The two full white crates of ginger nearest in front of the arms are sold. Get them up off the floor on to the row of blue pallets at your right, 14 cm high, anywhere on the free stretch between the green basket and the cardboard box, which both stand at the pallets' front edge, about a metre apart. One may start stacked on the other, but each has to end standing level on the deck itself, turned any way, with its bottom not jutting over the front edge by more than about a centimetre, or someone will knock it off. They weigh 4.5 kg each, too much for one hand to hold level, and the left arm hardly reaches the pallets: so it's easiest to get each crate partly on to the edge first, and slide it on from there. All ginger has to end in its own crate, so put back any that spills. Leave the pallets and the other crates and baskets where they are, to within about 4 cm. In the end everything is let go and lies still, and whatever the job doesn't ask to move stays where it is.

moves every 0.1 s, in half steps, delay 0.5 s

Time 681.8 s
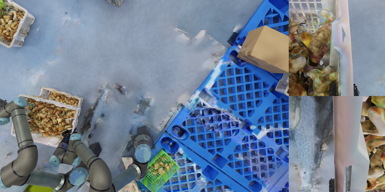C598 R362863133511588546404497529017 L251863164489588453404504529016

R500462507 L502458507
R506464509 L508460509
R515468513 L519466511
R521470513 L523468512
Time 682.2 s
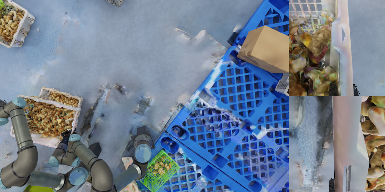C598 R363859133512588546404498529017 L251860163490587453404504528016

R524476515502498501490 L528474513
R524480515 L527478514
R524482518 L525480513
R524482518 L525480513
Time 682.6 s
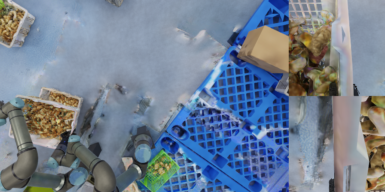C598 R364854133512588546404497529017 L252854164490588453404504528016

R524482518 L526480512502498501490
R525484516 L528482513
R525486516 L527484514
R525486516 L528484516
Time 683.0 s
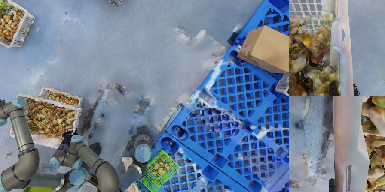C598 R369851135512588546404498528017 L257852166490588453404504528016

R521486515 L524484515
R523486517 L525484513
R523486517 L524484515
R525486516 L528484516
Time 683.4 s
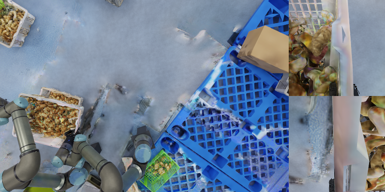C598 R374849138512588546404498528017 L262850168490588453404504528016

R524486518 L528482516
R525488516 L528484516
R523488517 L525484513
R521488515 L525486513
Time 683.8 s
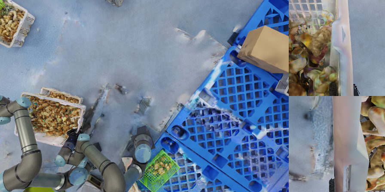C598 R378848140512588546404498528017 L266849170490588453404504527016

R523488517 L524484515
R524486518 L527484517
R524486518 L528484516
R524486518 L528484516
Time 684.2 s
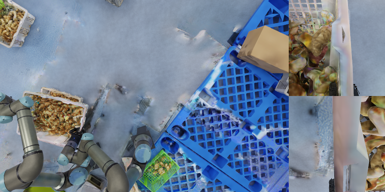C598 R384847143512588546404498528017 L272848172490588453404504527016

R524488518 L527486514
R524488518 L528486516
R524488518 L527486514
R524486518 L530484517
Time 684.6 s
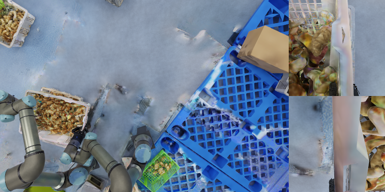C598 R389846145512588546404498528017 L277847175490588453404504527016

R524486518 L527484517
R524486518 L527484517
R524488518 L527486517
R524488518 L527484517
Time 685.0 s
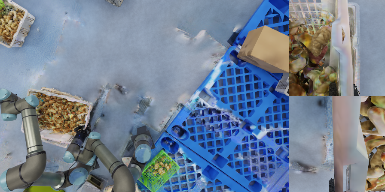C598 R394846147512588546404498528017 L282847177490588453404504527016

R524488518 L527484517
R524488518 L528484516
R526488519 L528484516
R526488519 L530484517
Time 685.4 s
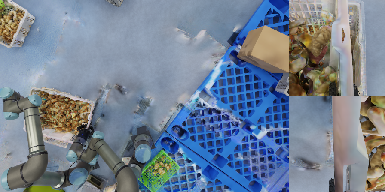C598 R400844150511588546404498528017 L288846179490587453404504527016

R524488518 L527486517
R524488518 L527486517
R524488518 L527486517
R526488519 L528486516
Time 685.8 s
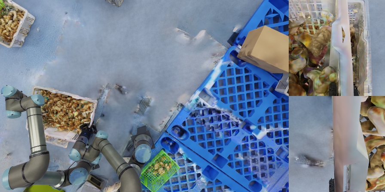C598 R405844152511588546404498528017 L293845182490588453404504527016

R524488518 L527484517
R523488519502498501490 L527484517
R524488518 L527484517
R524488518 L527486517
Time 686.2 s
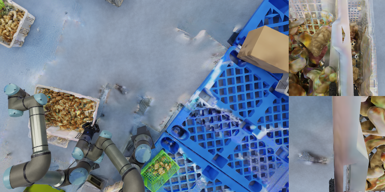C598 R410843155511588546404498528017 L298844184490587453404504527016

R524488518 L527484517
R526488519 L529486518
R526488519 L530484517
R526488519 L530486517
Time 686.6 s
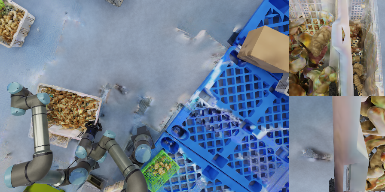C598 R415842158511588546404498528017 L303843187490587452404504527016

R523488519 L525486516
R523488519 L527486517
R526490519 L528486516501500498490
R527490517 L531486515
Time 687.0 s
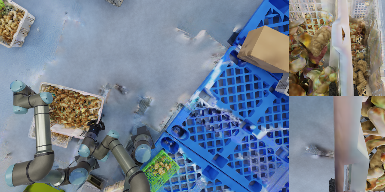C598 R420841160511588546404498528017 L308842189490587452404504527016

R527490517 L531488515
R526488519 L530490517
R526490519 L528490516
R526490519 L528490516
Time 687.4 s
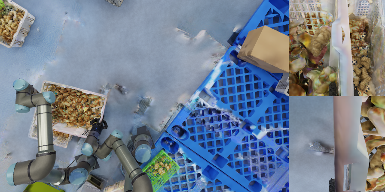C598 R425840163511588546404498528017 L313841192490588453404504527017

R524490518 L528492516
R526490519 L528492516
R526490519 L529492514
R527490520 L529490514
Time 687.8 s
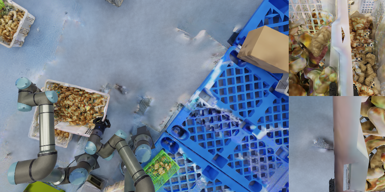C598 R431839165511588546404498528017 L319840194491588453404505527016

R526488519 L529490514
R526488519 L529492514
R527490517502498501490 L529494514
R529490518 L529494514500498500490
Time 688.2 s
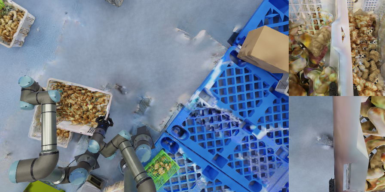C598 R436839168511588546404498528017 L324840197491588453404505527016

R527490517 L529492514
R529490518 L529492514
R526490519 L528492513
R526490519 L528492513
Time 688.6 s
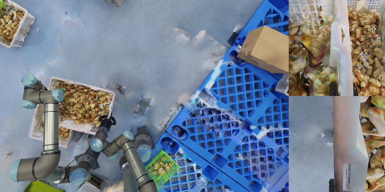C598 R441838170511588545404498528017 L329839199491588453404505527016

R527490517 L528492513
R529490518 L532492514
R529490518 L531492512
R529490518 L531492512
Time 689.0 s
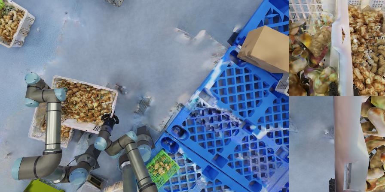C598 R446838172510589545404498527017 L334839201492588452404505526016

R527490517504498501490 L529494511
R527492517 L531494512
R527492517 L529494511
R530490520 L532494511
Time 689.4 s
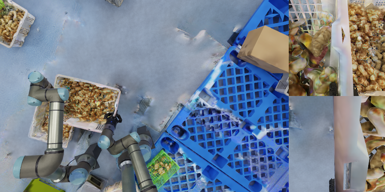C598 R451837174510589545404498527017 L339838203491588452404505526016

R530490520 L532494511500498500490
R530490520 L532494511
R527490517 L530494510
R528490516 L530494510
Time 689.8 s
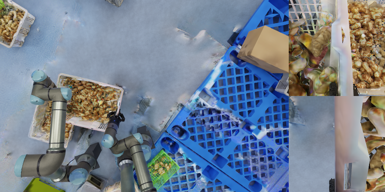C598 R457837177510588546403498526016 L344838205491588453404505526016

R528490516 L532494511
R530492517 L533494509
R530492517503498500490 L533494509
R531492518 L533494509
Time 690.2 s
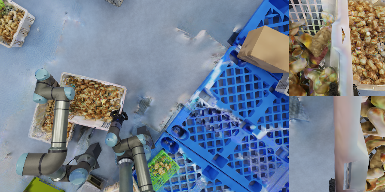C598 R462837179510588546403497526016 L350838206492588452403505525016

R530490517 L532494511
R528490516 L530496510
R529490514 L531496508
R531492515 L534496508500498500490
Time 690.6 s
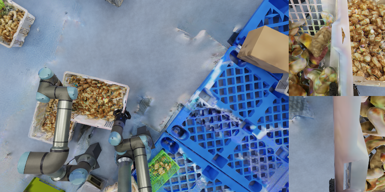C598 R468837181510588546403497526017 L355838208492588452403505525016

R531492515 L534494508
R531492515 L533494509
R529492514 L533494509
R529494514 L533496509
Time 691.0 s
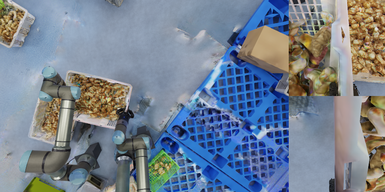C598 R473836183510588546403498525016 L360837210492588452403505525016

R532494514 L532496506
R532494514503498500490 L535496506
R532494514 L535496506
R532494514 L534496508
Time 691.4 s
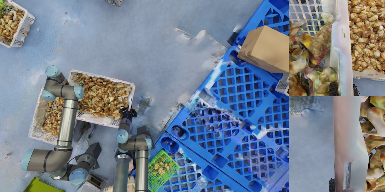C598 R479836185510588546403497525016 L366837211492588452403505524016

R531494512 L532496506
R531492512 L532496506
R532494511 L534498505
R533494512 L535498506
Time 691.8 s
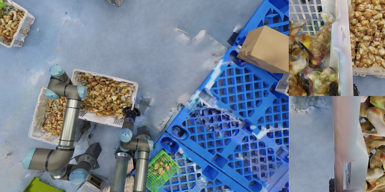C598 R484836186509588546403497525016 L371838212492588452403505524016

R533494512 L535498506
R533494512 L535496506
R532494511 L534496505
R530496510 L534496505
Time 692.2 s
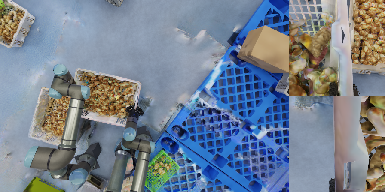C598 R490837188509588546403497525016 L377838213492588452403505524016

R532494511 L534498505
R533496509 L536498504500498500490
R533494509 L538498503
R536494509 L536498504
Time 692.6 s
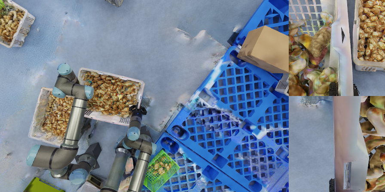C598 R496837189509588546403497525016 L383838214492588452403505524016

R533496509501498498490 L535498503
R533496509 L535498503
R531496508 L535498503
R535494506 L539498504
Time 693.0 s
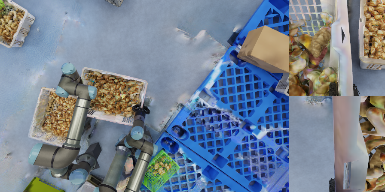C598 R501837190509588546403497525016 L388839215492587452403505524016

R534496508 L538498503
R534496508 L538498503
R531496508 L535498503
R534494505 L536498504
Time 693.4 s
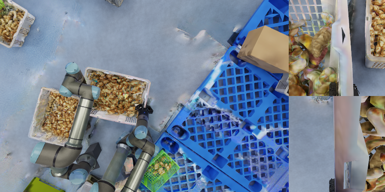C598 R507838190509588546403497524016 L394839215493587452403505523016

R534496505 L536500502
R534498505 L538500503
R534498505 L536500502
R535496506 L538500503
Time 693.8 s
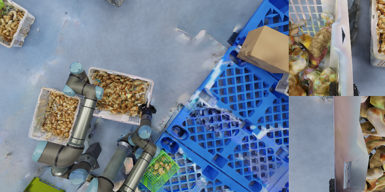C598 R513839191509588546403497524016 L400840216493587452403505523016

R534496505 L537500500
R534496505 L536500502
R533498502 L536500502501502498490
R536498502501502498490 L539500501
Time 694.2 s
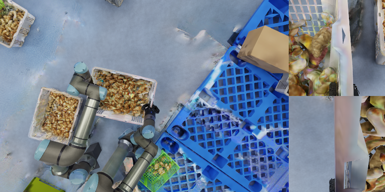C598 R518839191509588546403497524016 L405841216492587452403505523016

R534498500 L537500500
R534498500 L537500500
R533496502 L537500500
R532498501 L537500500
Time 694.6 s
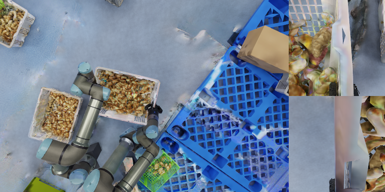C598 R524840191509588546403497524016 L411842216492587452403505524016

R533498499 L537500500500502500490
R536498499 L540500500
R536500499504502498490 L538500498
R534500500 L537502497
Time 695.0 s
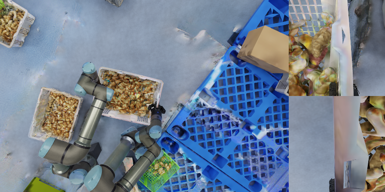C598 R530841190510589545403497525016 L417843216492587452403505524016

R533498499 L537502497501502498490
R532498496 L537502497
R534498495 L537500497
R534502495 L538502496
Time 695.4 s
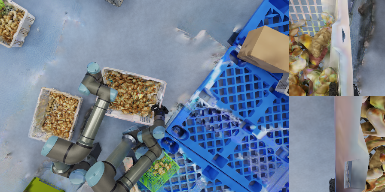C598 R535842189510589546403497525016 L423844216492587452403505525016

R534500495501502498490 L537502497500502500490
R534500495 L538502498
R534498495 L537500497
R534500495 L536500494501502498490
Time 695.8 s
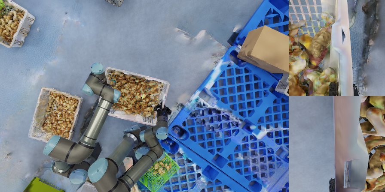C598 R541843188510588546404497526016 L428845215492587452404505526016

R532500494501502498490 L538502496
R533502492 L538502496
R534500490 L538502496500502500490
R534500490 L539502494
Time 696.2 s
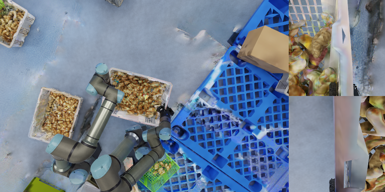C598 R546844186511588546404497528016 L434846214491587452404505527016

R533500492502502497490 L537502497501504498490
R530502492 L535502493
R531502491 L536502494
R531502488501502498490 L538502493500502500490
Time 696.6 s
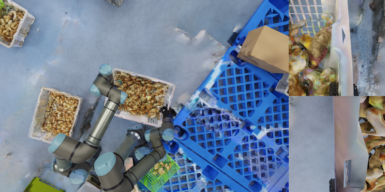C598 R551846184511588545404497529016 L439848214491587452404505528016

R531500488 L536502494
R529500491 L534502495500504500490
R526500492 L531500495
R522500494501502498490 L528500496
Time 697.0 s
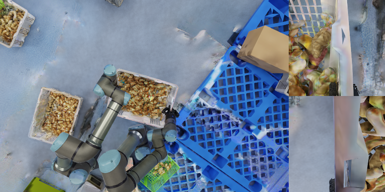C598 R556847181512588546405497530016 L445849213490588453405505529016

R521498495 L526498494
R519498494 L522498494
R519498494 L524498495501502498490
R516498495 L522498497
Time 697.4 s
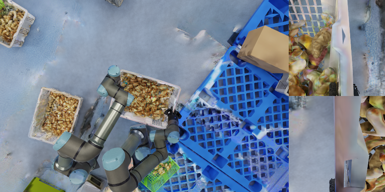C598 R561848179512588545405497531016 L450850212489587453405505531017

R515498496501502498490 L520498497
R514498495 L518498496
R514498498 L517498497
R512498497 L517498497
